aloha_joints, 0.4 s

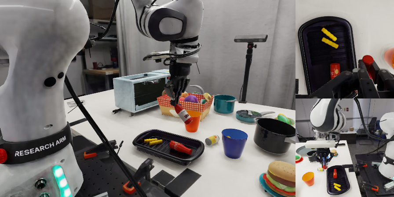R joints 36 2 -39 -148 29 149 60, 450 2 163, 5 22 -97, 100 3 6, 13. Camera -70 -396 360, 66 70 -27, 71 -70 -4
[0.630, 0.029, -0.679, -2.581, 0.505, 2.607, 1.051, 0.15]

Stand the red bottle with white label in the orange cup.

[0.438, 0.300, -0.673, -2.191, 0.949, 2.074, 0.722, 0.00]
